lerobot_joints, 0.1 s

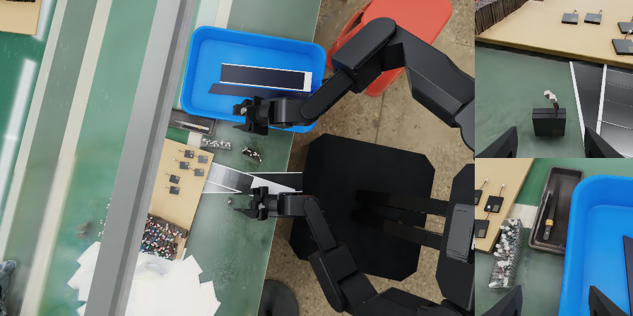R joints -42 37 65 -100 -54 -44 40, 521 -177 130, 73 13 -67, 17 -99 -1, 45. L joints 17 -6 -57 81 26 64 -11, 468 64 33, 92 17 -36, 18 -98 0, 44. Camera 481 -10 1133, 2 -5 -100, -98 -21 0
{"right_j1.pos": -41.5, "right_j2.pos": 37.1, "right_j3.pos": 64.8, "right_j4.pos": -99.9, "right_j5.pos": -54.2, "right_j6.pos": -44.4, "right_j7.pos": 40.2, "right_grip.pos": 45, "left_j1.pos": 16.9, "left_j2.pos": -5.8, "left_j3.pos": -56.7, "left_j4.pos": 80.9, "left_j5.pos": 26.5, "left_j6.pos": 64.1, "left_j7.pos": -11.0, "left_grip.pos": 44}

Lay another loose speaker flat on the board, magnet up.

{"right_j1.pos": -41.5, "right_j2.pos": 37.1, "right_j3.pos": 64.8, "right_j4.pos": -99.9, "right_j5.pos": -54.2, "right_j6.pos": -44.4, "right_j7.pos": 40.2, "right_grip.pos": 45, "left_j1.pos": 17.2, "left_j2.pos": -5.1, "left_j3.pos": -55.3, "left_j4.pos": 78.3, "left_j5.pos": 27.6, "left_j6.pos": 62.6, "left_j7.pos": -9.5, "left_grip.pos": 45}
